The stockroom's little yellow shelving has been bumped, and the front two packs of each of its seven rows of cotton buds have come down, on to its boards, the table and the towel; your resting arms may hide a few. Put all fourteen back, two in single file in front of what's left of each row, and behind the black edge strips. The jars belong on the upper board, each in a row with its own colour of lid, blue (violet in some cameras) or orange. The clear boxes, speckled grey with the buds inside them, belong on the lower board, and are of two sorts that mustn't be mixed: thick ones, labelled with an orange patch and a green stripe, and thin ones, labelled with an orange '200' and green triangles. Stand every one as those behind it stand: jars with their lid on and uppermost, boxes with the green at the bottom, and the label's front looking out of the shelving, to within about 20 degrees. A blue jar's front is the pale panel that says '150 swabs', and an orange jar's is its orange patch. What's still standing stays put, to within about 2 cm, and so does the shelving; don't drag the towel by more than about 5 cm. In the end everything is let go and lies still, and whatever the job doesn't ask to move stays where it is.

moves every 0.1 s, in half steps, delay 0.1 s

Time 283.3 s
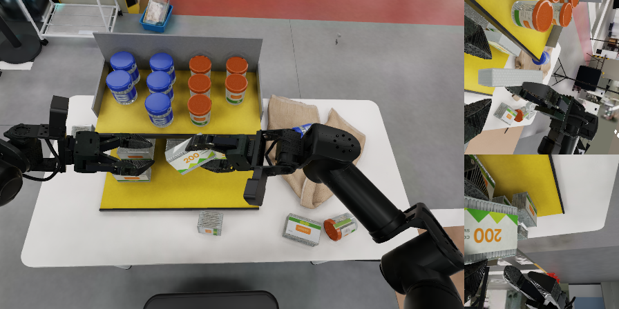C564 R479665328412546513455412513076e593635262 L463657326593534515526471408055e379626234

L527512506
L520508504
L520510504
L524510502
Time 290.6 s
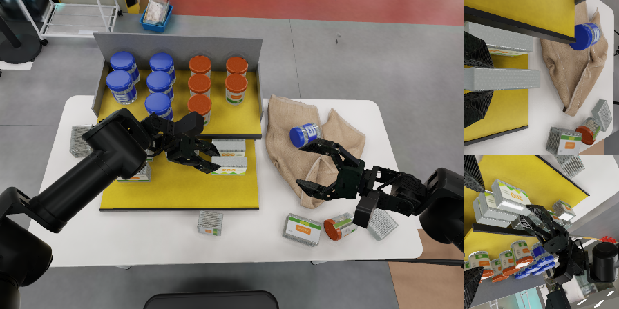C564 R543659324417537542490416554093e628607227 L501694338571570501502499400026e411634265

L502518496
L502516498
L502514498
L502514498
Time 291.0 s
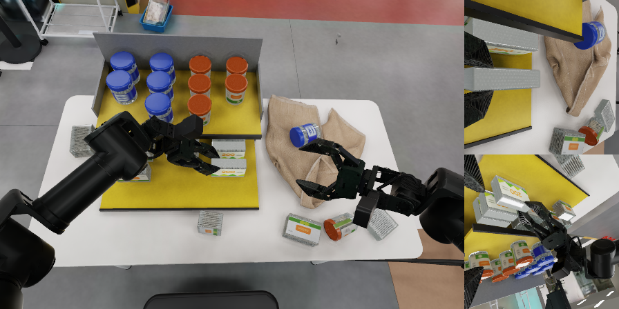C564 R543659324417537542490416554093e628607227 L501697338571570500502499400026e412635265

L500512498500500500516
L502508498500500500516
L502502498500500500514
L502502498500500500506
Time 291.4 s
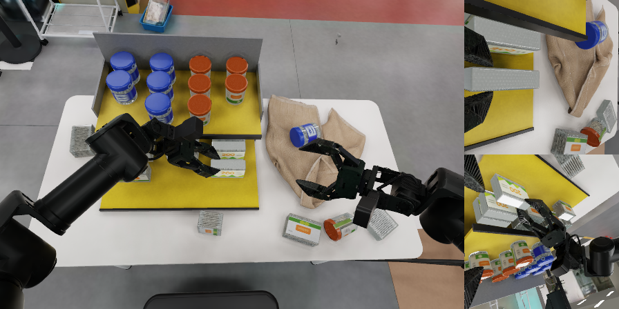C564 R543659324417537542490416554093e628607227 L501699338571570501502499400039e413636264

hold
hold
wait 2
L486488499
L474474500
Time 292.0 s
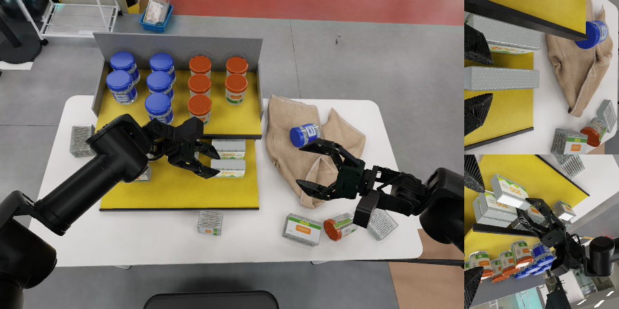C564 R543659324417537542490416554093e628607227 L500699338571570500502499400041e412636264

L457460496
L451452492500500496500
L449470473501502486518
L453490452500504480518
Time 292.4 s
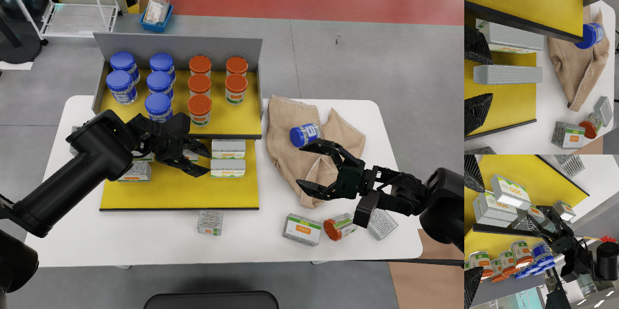C564 R543659324417537542490416554093e628607227 L493692336573568500501499400042e405634261

L459508446496504482514
L469510445498504480516
L472516440500506478512
L470526436498504478509
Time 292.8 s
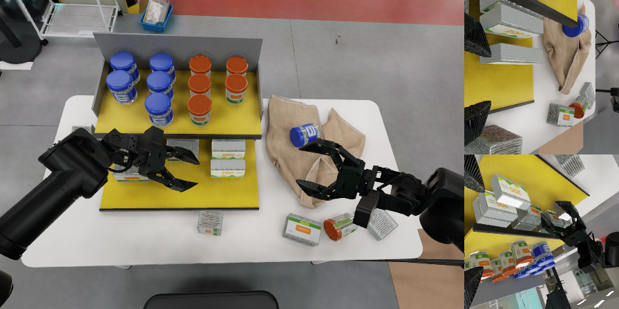C564 R543659324417537542490416554093e628607227 L486692325582557497497499400063e396636251

L472526436496502478505
L474526434496502478500
L476526436498504480500
L477524442498502482500
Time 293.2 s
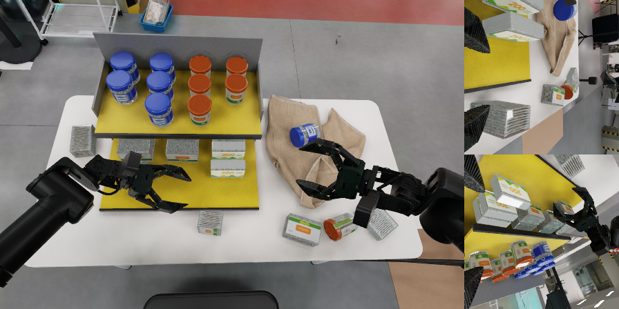C564 R543659324417537542490416554093e628607227 L482696312590543494493500400070e392639241

L479518452499500484500
L482516459497500488500
L487512469499500490500
L491506485
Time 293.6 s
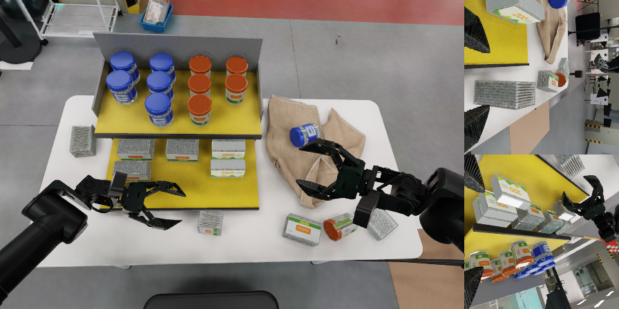C564 R543659324417537542490416554093e628607227 L478699302594532492492500400070e392642234

L493506489500500496500
L493502489
L493506487500500496500
L493504487499500494500
